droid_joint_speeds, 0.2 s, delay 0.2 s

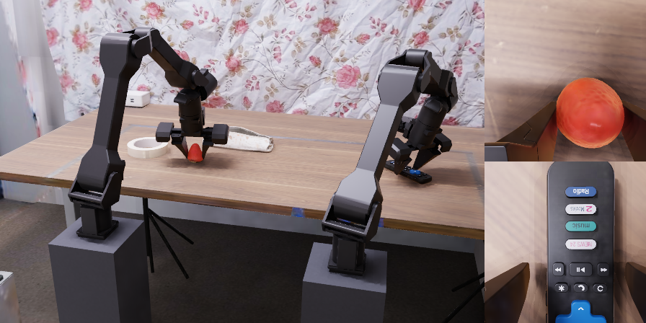R joints -20 133 108 -58 -18 -63, 464 -361 20, 21 25 -95, 70 -71 -4, 60. L joints -11 113 76 -35 -7 -19, 422 191 20, 31 6 -95, 17 -99 -1, 36. Camera -873 -284 527, 90 24 -36, 26 -97 0

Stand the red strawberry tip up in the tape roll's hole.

[-0.05, -0.20, 0.09, -0.30, -0.01, -0.06, 0.30, 0.24, -0.15, 0.38, -0.52, 0.08, 0.23, 0.66]
